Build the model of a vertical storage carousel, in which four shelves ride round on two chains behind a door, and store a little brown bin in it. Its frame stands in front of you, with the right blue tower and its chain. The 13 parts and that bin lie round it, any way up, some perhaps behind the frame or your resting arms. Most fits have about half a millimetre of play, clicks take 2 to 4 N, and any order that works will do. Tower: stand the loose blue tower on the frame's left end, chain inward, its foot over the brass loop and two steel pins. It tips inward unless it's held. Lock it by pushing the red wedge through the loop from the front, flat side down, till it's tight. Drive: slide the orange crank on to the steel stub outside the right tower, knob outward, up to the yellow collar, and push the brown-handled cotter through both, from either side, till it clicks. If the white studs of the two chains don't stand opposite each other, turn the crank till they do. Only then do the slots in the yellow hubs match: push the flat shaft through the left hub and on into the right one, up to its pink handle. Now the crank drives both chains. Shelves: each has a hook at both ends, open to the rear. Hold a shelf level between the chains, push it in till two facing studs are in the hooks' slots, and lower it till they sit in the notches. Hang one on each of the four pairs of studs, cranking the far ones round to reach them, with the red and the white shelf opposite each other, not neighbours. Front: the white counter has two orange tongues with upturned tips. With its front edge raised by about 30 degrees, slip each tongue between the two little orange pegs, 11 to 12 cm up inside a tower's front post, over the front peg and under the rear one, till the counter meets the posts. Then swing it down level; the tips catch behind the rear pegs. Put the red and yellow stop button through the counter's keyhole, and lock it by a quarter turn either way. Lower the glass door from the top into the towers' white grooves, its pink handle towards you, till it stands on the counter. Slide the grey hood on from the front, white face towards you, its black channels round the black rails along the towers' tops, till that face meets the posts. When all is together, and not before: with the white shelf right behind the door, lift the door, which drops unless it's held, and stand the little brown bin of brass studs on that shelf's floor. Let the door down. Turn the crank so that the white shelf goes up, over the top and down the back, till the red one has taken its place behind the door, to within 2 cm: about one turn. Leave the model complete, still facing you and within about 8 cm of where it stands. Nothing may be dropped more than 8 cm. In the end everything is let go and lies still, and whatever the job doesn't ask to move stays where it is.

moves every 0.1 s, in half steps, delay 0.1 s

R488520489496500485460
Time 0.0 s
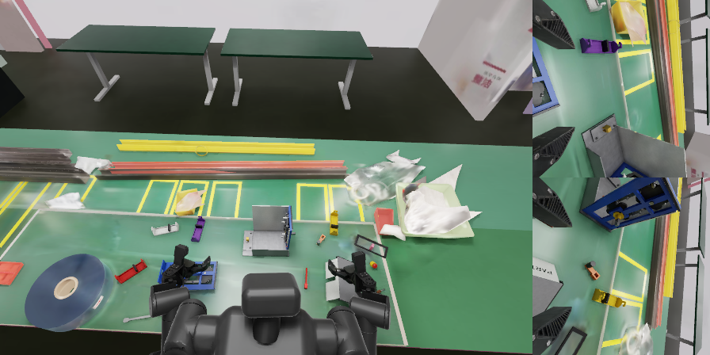C550 R587783366481559579597501523108e579768241 L425785372526560575595497469108e424771252

R474538477492498470460
R454548468491492467460
R451552465491492467460
R448556459493492468465
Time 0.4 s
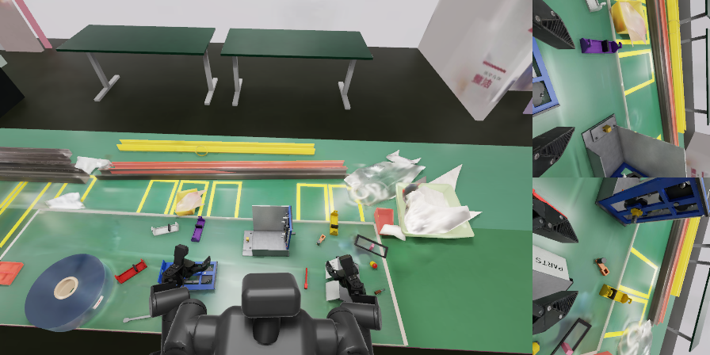C550 R584790362496565576595478523063e581763234 L425785372526560575595497469108e424771252

R441554459497490469476e528450446
R455540466498492482486e523462464
R456540465500492486495
R460540462507494480500
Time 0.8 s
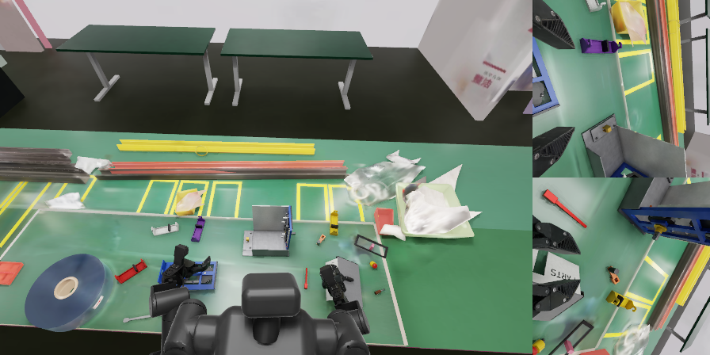C550 R576797357505563578588460526039e584755226 L425785372526560575595497469108e424771252

R447552453503492482500
R447552450507496490500
R446548452512498496500
R450554445510500500500
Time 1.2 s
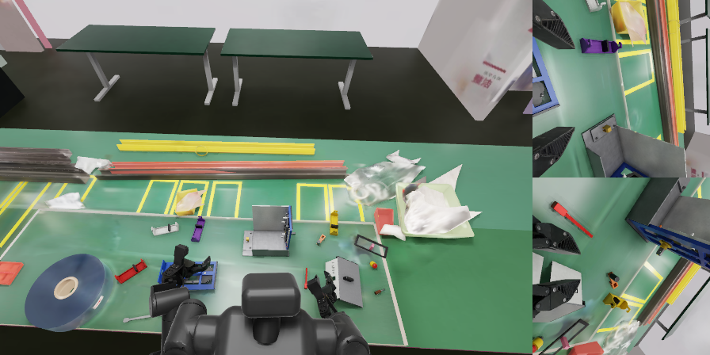C550 R567805349509555583583450524039e583748218 L425785372526560575595497469108e424771252

R450550445510506510500
R450548445509512521500
R467538457505510518500
R474532464503510520500e496490492
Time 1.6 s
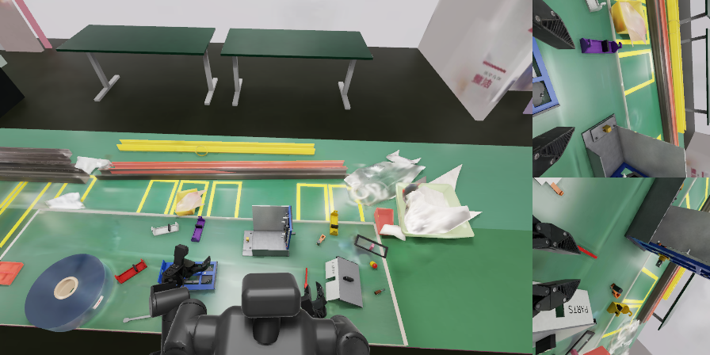C550 R559812341509550586588456516039e578744212 L425785372526560575595497469108e424771252

R473526469506514526500e501494496
R481524475502508518500
R486520478499510519500
R487514481501514523500
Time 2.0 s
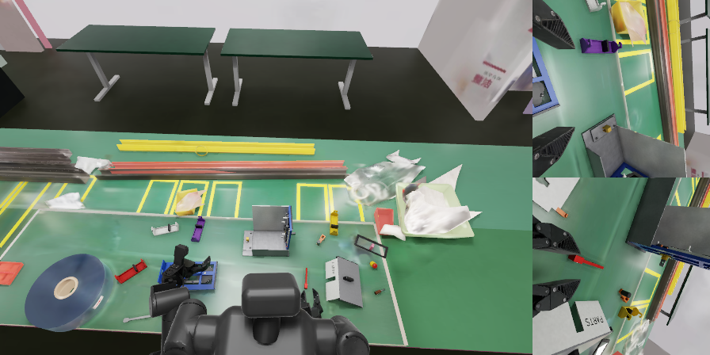C550 R554816336508548587595471507039e577742211 L425785372526560575595497469108e424771252

R487516481500512517500e506500502
R490514483500512517500e515502506
R488508489500510517500
R491508489501510516500
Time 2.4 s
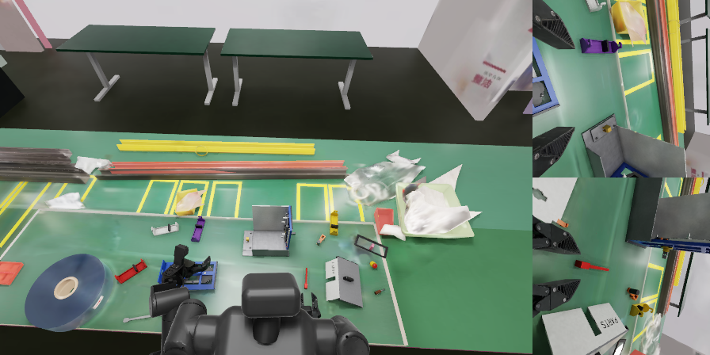C550 R552818333510549587598482499039e577742211 L425785372526560575595497469108e424771252

R492508490501508513500
R495510487498510516500e511502505
R494506488501514520500e513504506
R490506490502514518500
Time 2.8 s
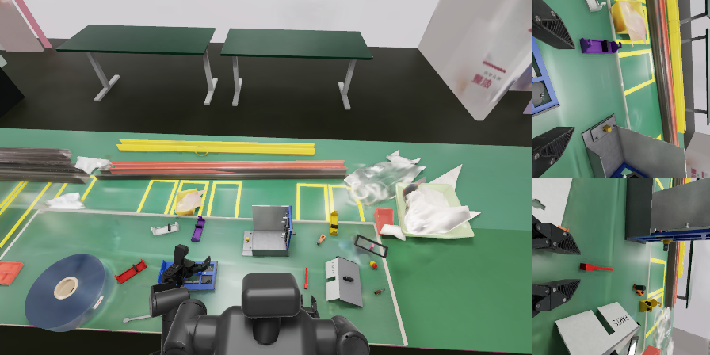C550 R551820330511550586599496490039e576742211 L425785372526560575595497469108e424771252

R493504493500508510500
Re503502502
hold
hold
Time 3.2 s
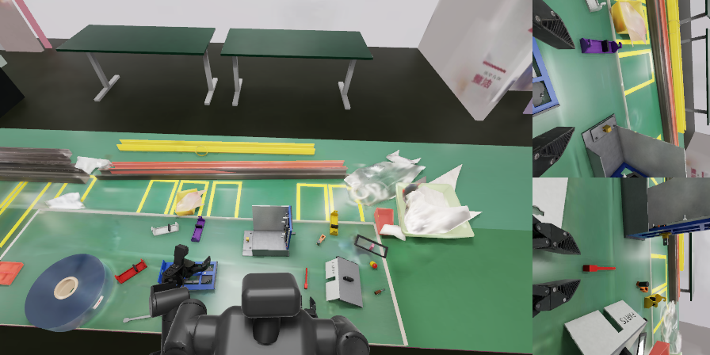C550 R550820329512550586599500486039e576743211 L425785372526560575595497469108e424771252

hold
hold
R501512523
R503524541502504501500
R504518537
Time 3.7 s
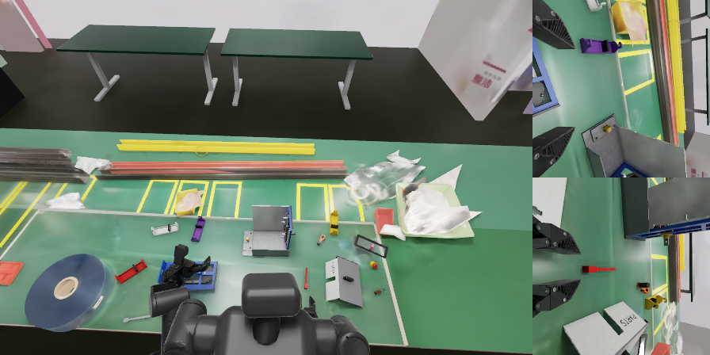C550 R551822333513550586599500485039e577745213 L425785372526560575595497469108e424771252

R504516530e516530529
R504518530e524528532
R503516531
R503512524
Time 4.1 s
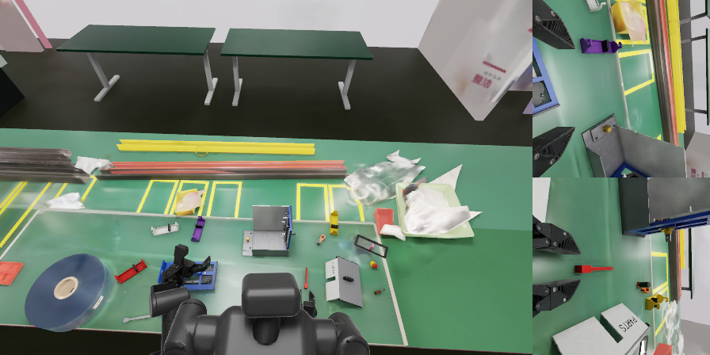C550 R551825339513549586599501484039e577751218 L425785372526560575595497469108e424771252

R502512518
R503510517e513514519
R502508514e518512520
R501506513
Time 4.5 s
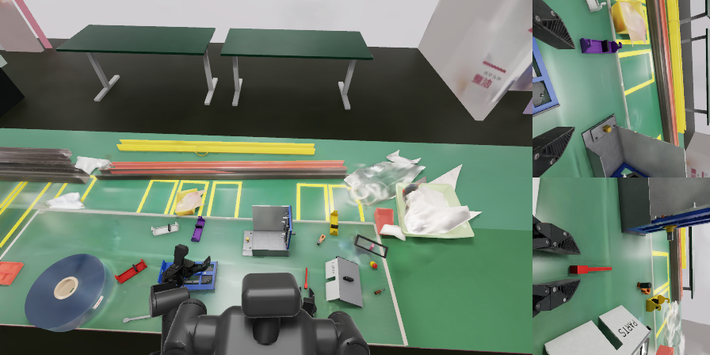C550 R552827342513550586599501484039e578754221 L425785372526560575595497469108e424771252

R501504508
R501506508
R501508508
R501506506
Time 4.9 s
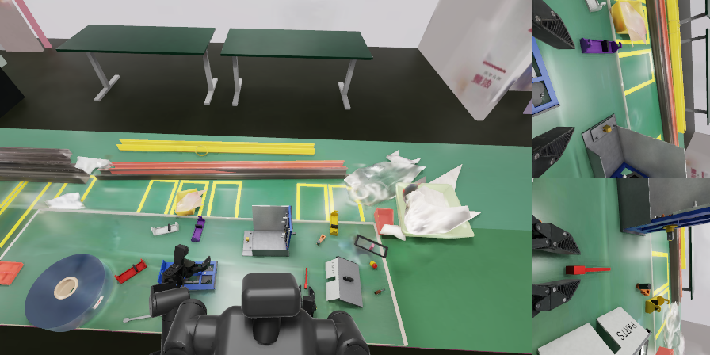C550 R552828344513549586599501484039e579755223 L425785372526560575595497469108e424771252

R500504503e507504507
Re508502506
hold
hold
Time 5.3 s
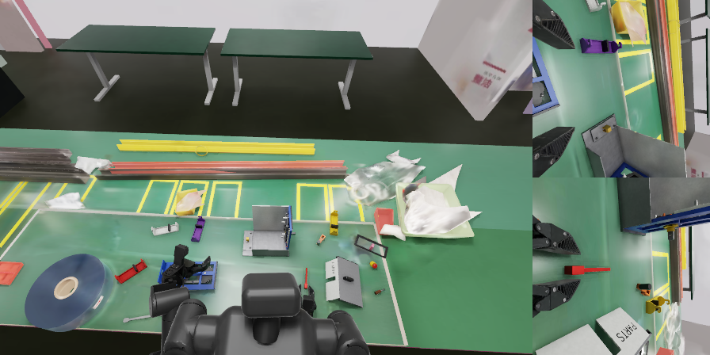C550 R552829344513549586599501484039e580756224 L425785372526560575595497469108e424771252

hold
hold
R501500498500500500462 L500508500496512509460
R500500500500500500462 L501516498493526517460
R500470500500500500471 L500522497491530520460
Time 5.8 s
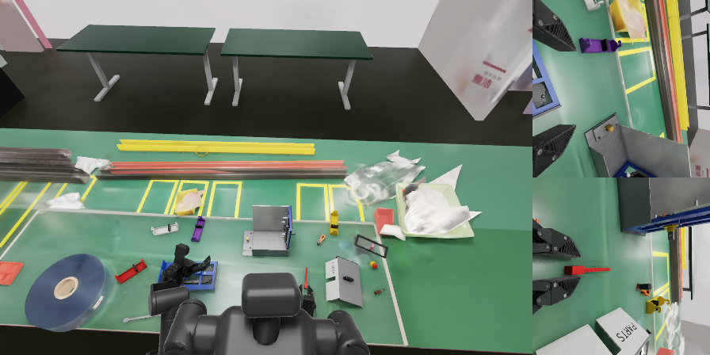C550 R552829344513549586599501484014e581755224 L425786372529563572592502461088e419769253

R500440500500500500488 L501524496491526520460
R500442500500500500488 L502516497492518514470
R496462502515506493488 L502518494491520513480
R493470507529512486490 L499520494490526518490
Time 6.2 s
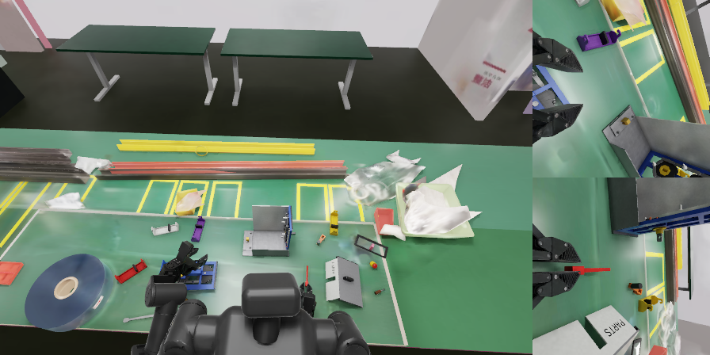C550 R553818345516545588598498482014e580754223 L425790371532571563584509446045e405763255

R475478504532512493490 L497522493488530521500
R467474509534510500490 L496524492487530522500
R463474508533508509490e477534533 L494522491487530522500
R460476508532504517490e486536541 L495520489485530521500
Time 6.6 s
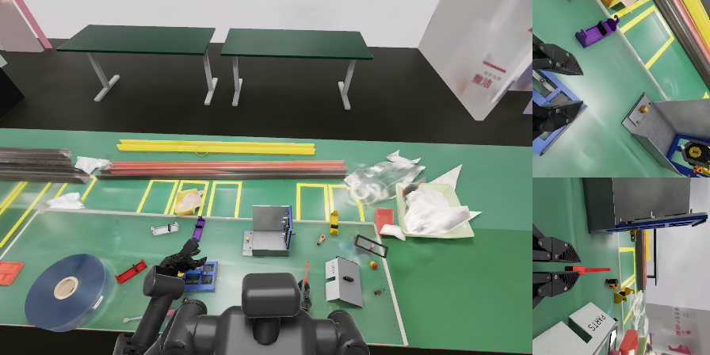C550 R548813346525523594596503474014e573759225 L425794370533581549569515429042e392754261

R458478512529500525490 L494520491485528521500
R460482511524500529490 L491518491485528521500
R463484511521498532490e491528538 L491518489485528521500
R465484512519498535490e499526543 L490516490485528521500
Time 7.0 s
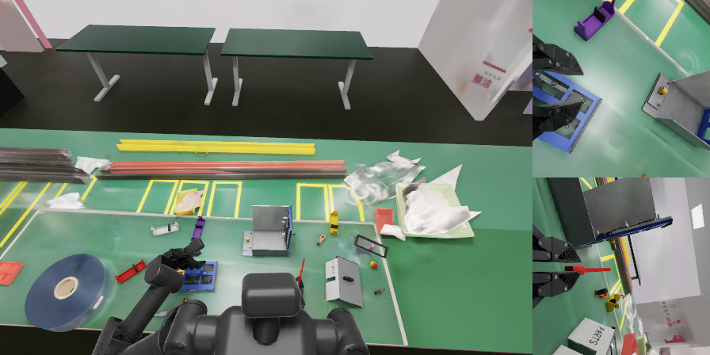C550 R540808347522510597593528476014e570765231 L423798368529590533550516415042e382743270

R462488515515494535490 L488514486484528523500
R458490514511490537490 L485512487484528523500
R456494513508490537490 L483512486487528522500
R455494512505490538490 L482510485487528522500
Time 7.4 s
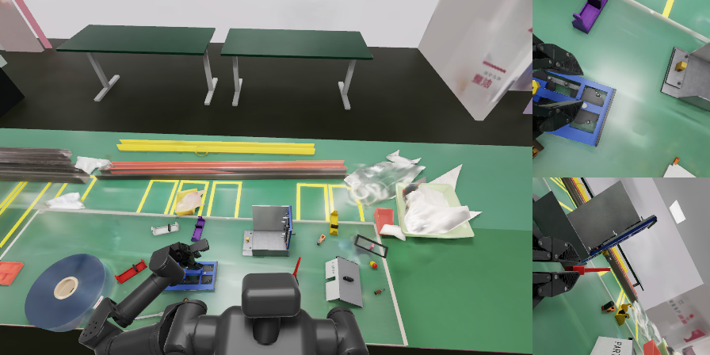C550 R533807350515507599583553483014e570768238 L421800365519596518530512405042e375732279

R452496513501488537490e516514533 L479510481485528521500
R450496512501486537490e524512536 L477508481487528522500
R446496514497482535490 L477506481486526524500
R443502511491480533490 L479506481484526523500
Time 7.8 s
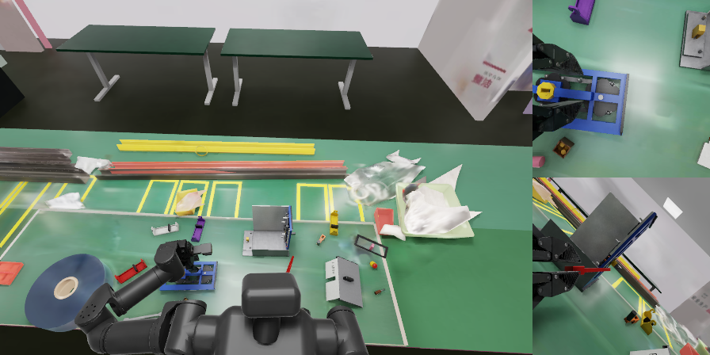C550 R525808352506511599569571488014e572770243 L417802361508599507511506401042e373724285

R439504511489476529490 L489502492491516513500
R435506508487474525490
R435508508483470517490
R434508507482468512490
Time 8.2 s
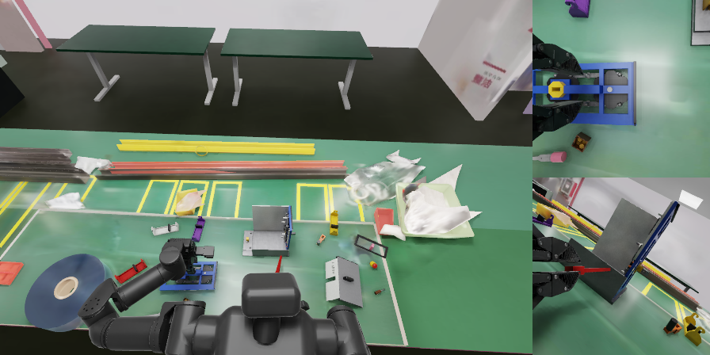C550 R511813353483523596555583489014e580770248 L415802359500600501502501400042e373723289

R438506508485466504490e540492526
R438506508487466498490e535494530
R448508508491466489490
R451504510497466483490
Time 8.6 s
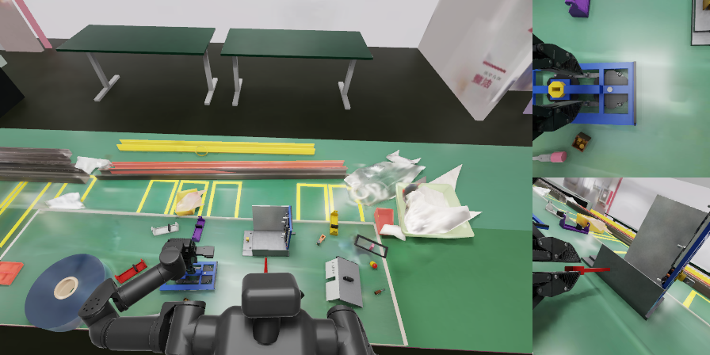C550 R500816353464534587557582492014e587769254 L415802359500600501502501400042e373723289

R453504508498468479490
R451504510498470474490
R453500518502476470490
R456496525506482467490
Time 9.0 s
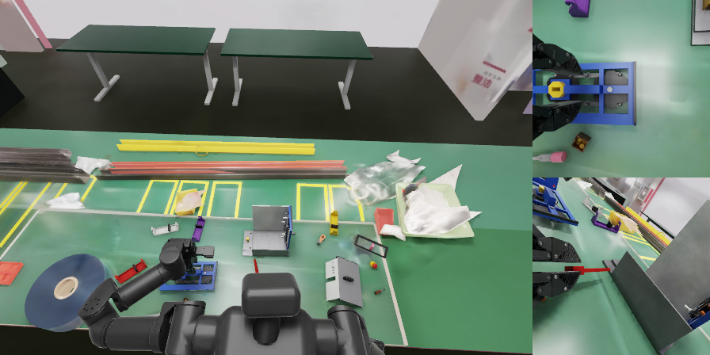C550 R490820355453546575574568505014e590770265 L415802359500600501502501400042e373723289

R453490528509488467490e458522539
R456490528510492465490e448522532
R463494525513498465490
R467494526517500465490
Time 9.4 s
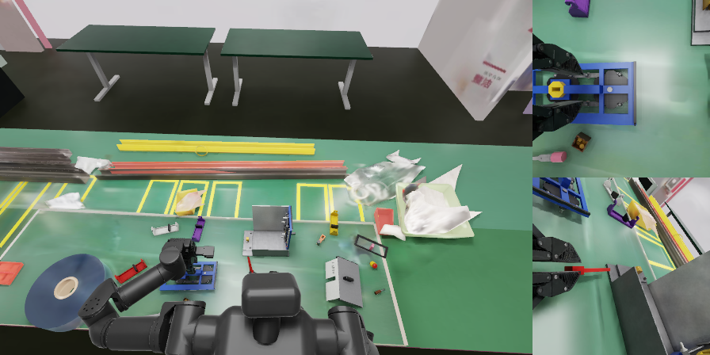C550 R483820359460553575587548512014e584773272 L415802359500600501502501400042e373723289

R476496513508500481490
R480498511508502481490
R485504514511506474490
R477500508508504481490
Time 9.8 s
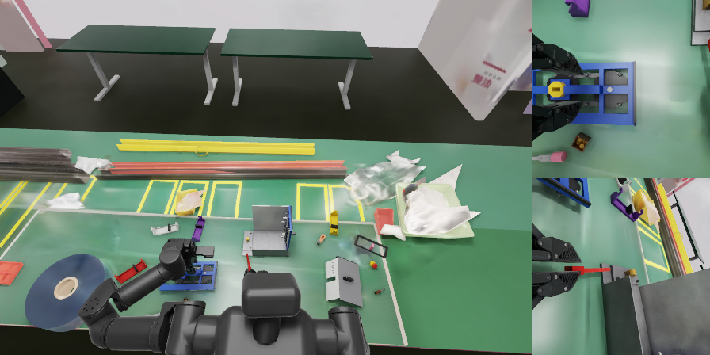C550 R480820362474553581595527513014e574776277 L415802359500600501502501400042e373723289

R484500508504506483490
R490502510507508480490
R485498511507508483490
R488500506504506488490
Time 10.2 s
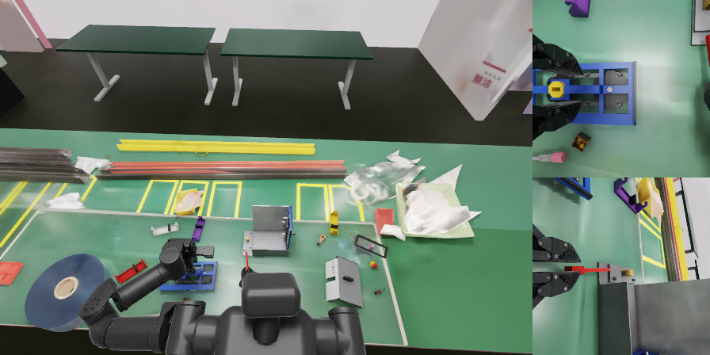C550 R478821364484553583598515509014e566777279 L415802359500600501502501400042e373723289

R488498506506512485490
R488496506509518477490
R482496502504514483490e440498512
R487496501502506494490
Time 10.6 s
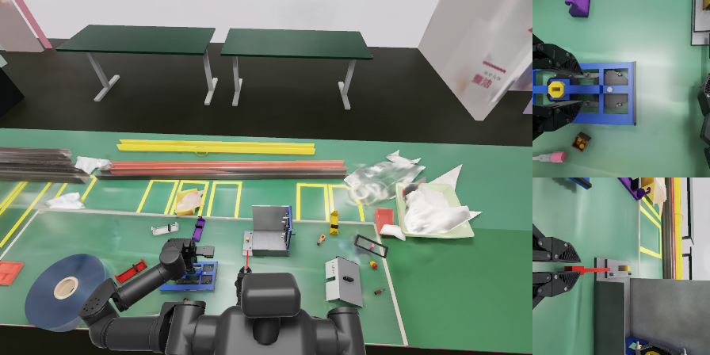C550 R476821365500550586600501499014e556777280 L415802359500600501502501400042e373723289

R495496504
hold
R499496502
hold
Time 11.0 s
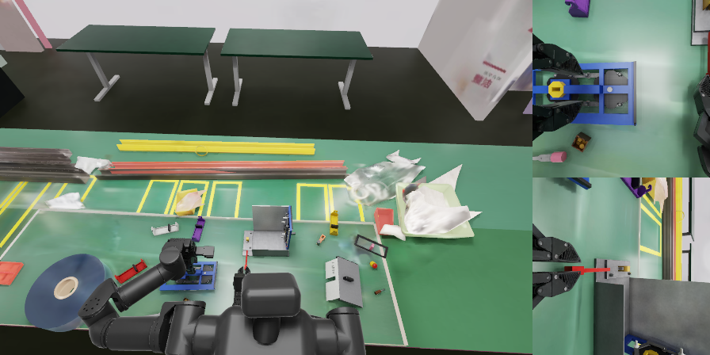C550 R476821365501550587600500498014e553777281 L415802359500600501502501400042e373724289

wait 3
L504526498
L507550497498498499500
L506540495
L501532498
L499532502
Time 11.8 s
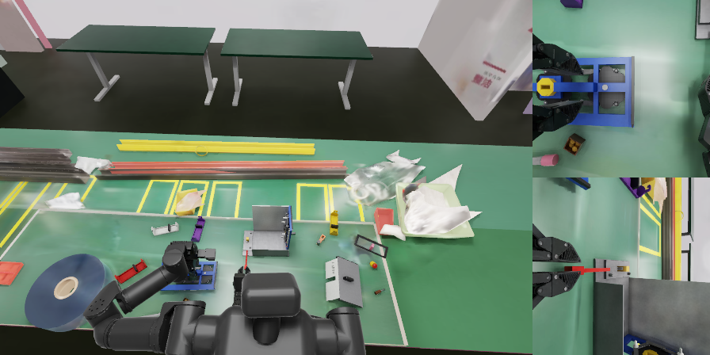C550 R476820365501550587600500498014e553777281 L416809359500600500502500400042e375729289

L502536497
L501530498
L501524498
L498518499
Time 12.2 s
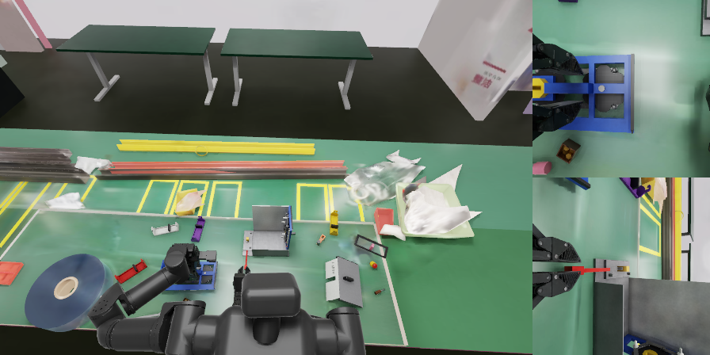C550 R476820365501550587600500498014e553777281 L416816359500600500503500400042e376732288

L500514500
L500514497
L501512498
L500512500
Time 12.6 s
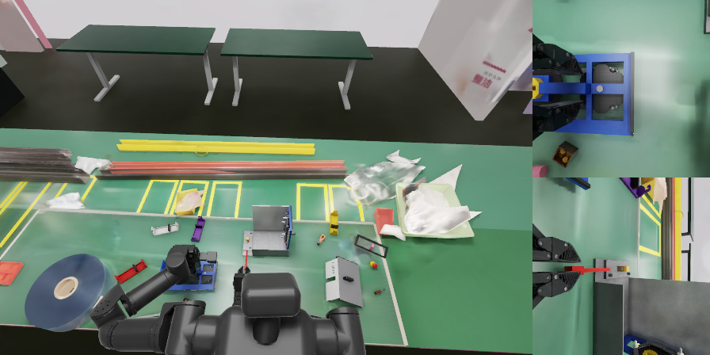C550 R476820365501550587600500498014e553777281 L416818359500600500503500400042e377734288

L500514500
L500508500
hold
hold
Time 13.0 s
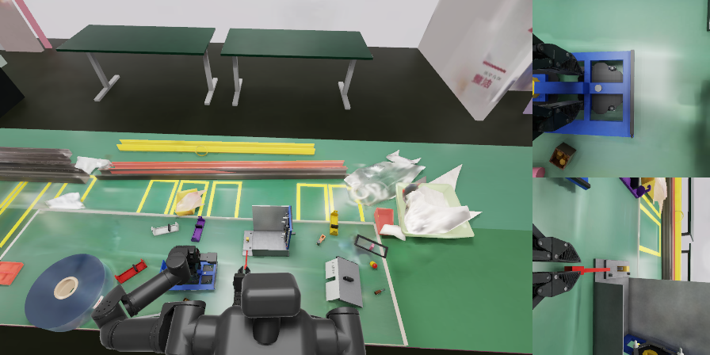C550 R476820365501550587600500498014e553777281 L416820359500600500503500400042e377734288

hold
hold
L500500500500500500465
L500500500500500500465
L500500500500500500474
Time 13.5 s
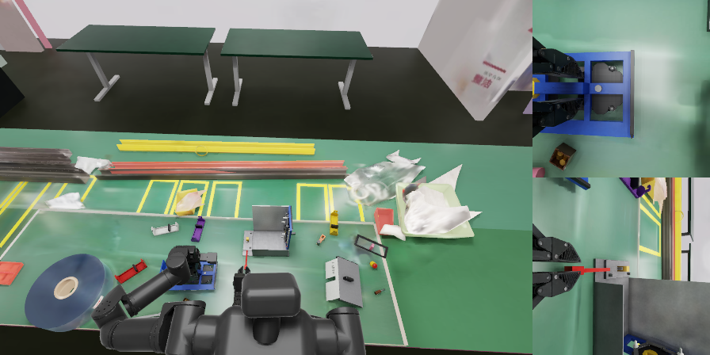C550 R476820365501550587600500498014e553777281 L416820359500600500503500400025e377734288

L500500500500500500489
L500500500500500500489
L500500500500500500489
L500466500
L500430500
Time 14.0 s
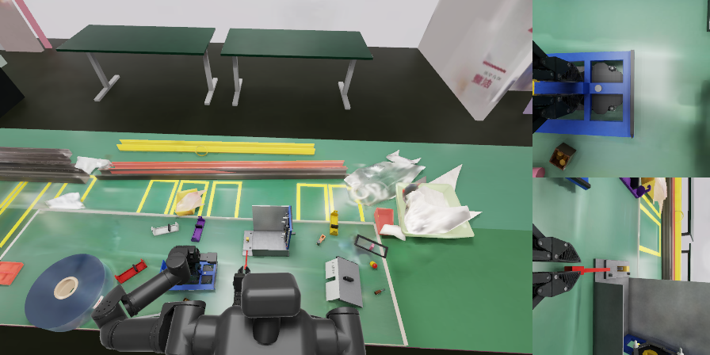C550 R476820365501550587600500498014e553777281 L416819358500600499503499400018e377734288

L515432518494502488490
L529454528487502476490
L541466539489502468490
L547462548493502465490
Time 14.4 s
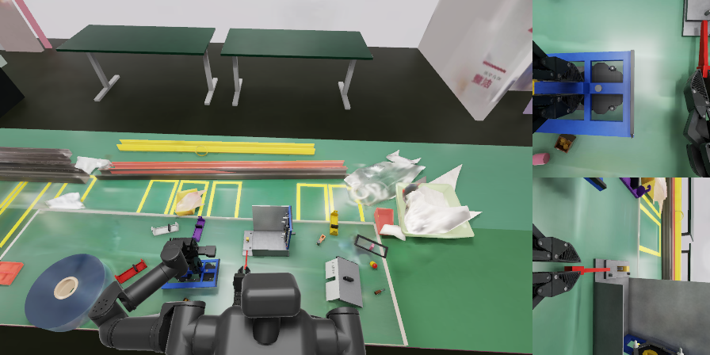C550 R476820365501550587600500498014e553777281 L421810359512599491500491400018e377733290

L552462548498502464490
L554462548501502464490
L531474532501502478490e506502519
L530472531502502480490e505498521
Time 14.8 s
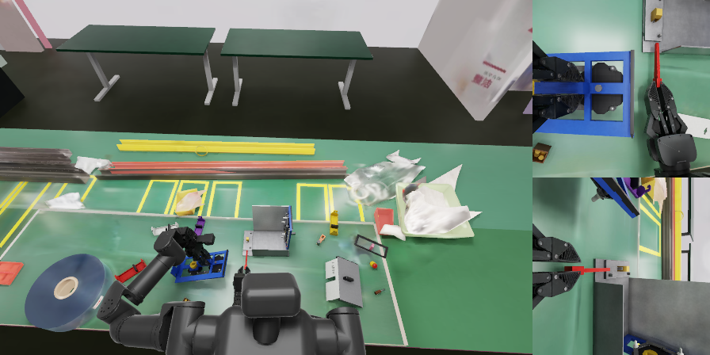C550 R476820365501550587600500498014e553777281 L433804367537592487495488401018e381739295

L542464537502504472490
L533470533503502478490
L533468533506500477490
L542460537506502470490
